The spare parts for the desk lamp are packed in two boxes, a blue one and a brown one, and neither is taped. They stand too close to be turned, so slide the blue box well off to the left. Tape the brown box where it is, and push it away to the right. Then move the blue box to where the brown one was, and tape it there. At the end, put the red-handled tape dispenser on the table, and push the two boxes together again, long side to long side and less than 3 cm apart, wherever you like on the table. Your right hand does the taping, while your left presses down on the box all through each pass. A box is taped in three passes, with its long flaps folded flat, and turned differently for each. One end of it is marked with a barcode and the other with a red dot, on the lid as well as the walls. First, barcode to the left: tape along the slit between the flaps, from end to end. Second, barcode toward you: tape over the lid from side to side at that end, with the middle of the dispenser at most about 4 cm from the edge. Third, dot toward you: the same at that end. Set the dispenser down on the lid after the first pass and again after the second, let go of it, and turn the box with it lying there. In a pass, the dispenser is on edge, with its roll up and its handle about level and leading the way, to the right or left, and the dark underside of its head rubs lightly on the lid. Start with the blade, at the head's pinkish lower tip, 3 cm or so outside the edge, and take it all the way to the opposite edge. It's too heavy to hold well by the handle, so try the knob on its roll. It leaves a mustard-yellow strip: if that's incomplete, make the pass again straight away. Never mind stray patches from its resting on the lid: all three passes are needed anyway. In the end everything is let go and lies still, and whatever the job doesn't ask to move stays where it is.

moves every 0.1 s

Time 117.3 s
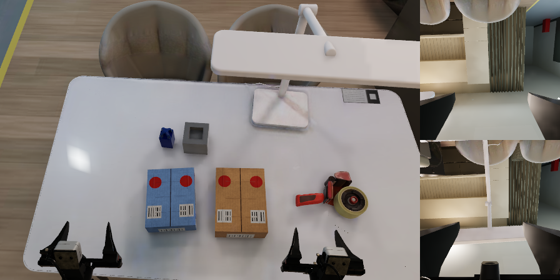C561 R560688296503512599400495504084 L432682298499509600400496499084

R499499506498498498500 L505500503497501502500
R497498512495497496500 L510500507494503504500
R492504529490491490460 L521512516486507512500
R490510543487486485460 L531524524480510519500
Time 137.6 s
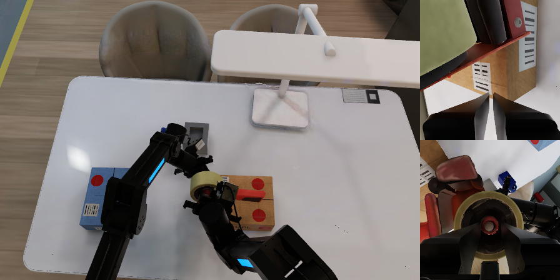C561 R496726332476553581417446511023 L501751353569571488429570509000

R500483510507503502490
R500487506505502502490
R499493502
R498496500
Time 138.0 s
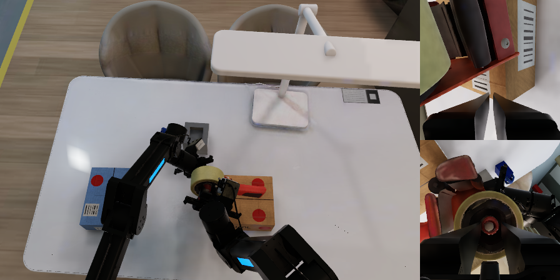C561 R496723334477549584418444510023 L501752354569572488429570509000

R499498500
hold
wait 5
R500503499501500500490 L500502500
R499506498503501499490 L501504500
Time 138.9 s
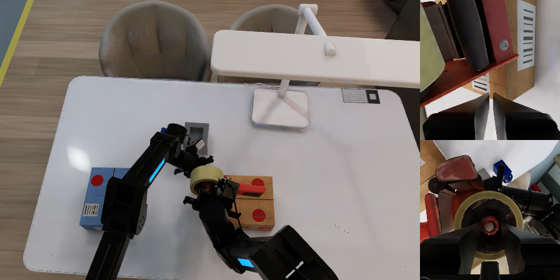C561 R496722334477547585418443509023 L501752354569572488429570509000

R499511497507502499490 L501508500
R498517495509502499490 L500513499
R499515496508502499490 L500513499
R500510499506502499490 L500511499
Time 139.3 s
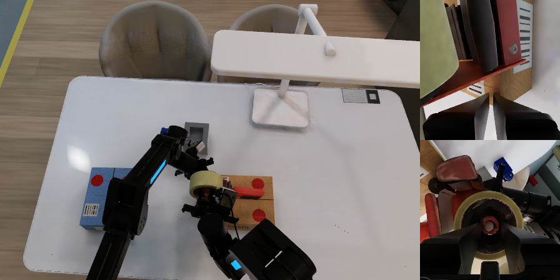C561 R495727333479539590418443505023 L501755354569572488429569509000

R500505500504502500490 L500506500
R501506500 L500504500
R504505499 L500503500
R507504499 L500503500
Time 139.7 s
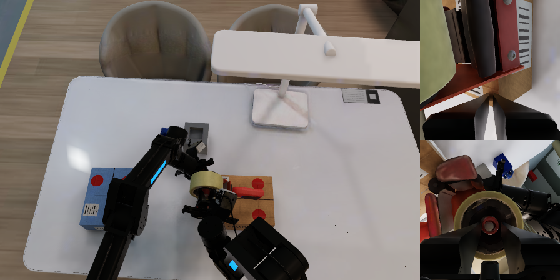C561 R495728333480536591418443505023 L501755354569572489429570509000

R515503498 L499503499
R521503497 L499504499
R527501497 L499503499
R530501497 L499503499
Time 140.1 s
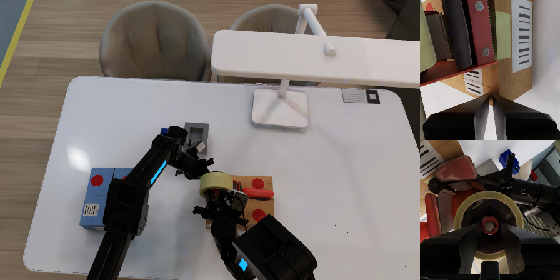C561 R504728332481536591418443505023 L501755354569572489429570509000

R531501497 L499503499
R530501497 L499503499
R529501496 L499503499
R529501496 L499503499
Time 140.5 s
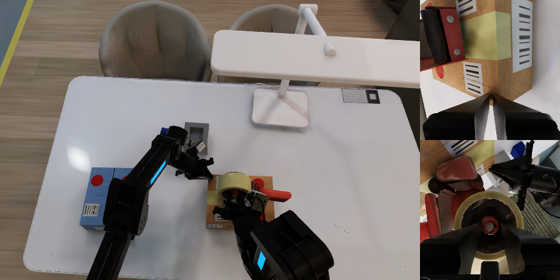C561 R517728332482537591418443506023 L501755354569571489429570509000

R528500496500497500490 L499502499
R529500496 L499502499
R529501496 L499502499
R528500496 L499502499
